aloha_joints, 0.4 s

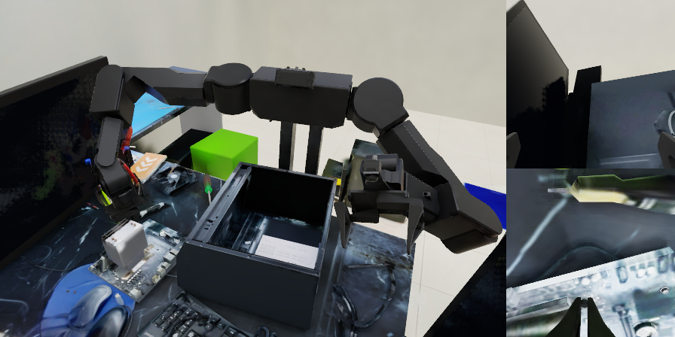R joints -77 82 112 -97 122 -35 -41, 396 -432 39, 4 13 -99, -86 50 3, 5. L joints 39 -43 -38 136 11 36 -81, 539 217 333, 96 -2 -28, -10 -95 -29, 99. Torso joints 40. Base. Camera 959 136 744, -79 -25 -56, -31 95 0
[0.687, -0.752, -0.669, 2.373, 0.200, 0.622, -1.408, 0.99, -1.349, 1.427, 1.951, -1.692, 2.126, -0.614, -0.718, 0.05, 0.040, 0.000, 0.000, 0.000]

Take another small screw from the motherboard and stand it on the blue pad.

[0.687, -0.752, -0.669, 2.373, 0.200, 0.622, -1.408, 0.99, -1.370, 1.441, 1.942, -1.701, 2.101, -0.656, -0.763, 0.00, 0.040, 0.000, 0.000, 0.000]
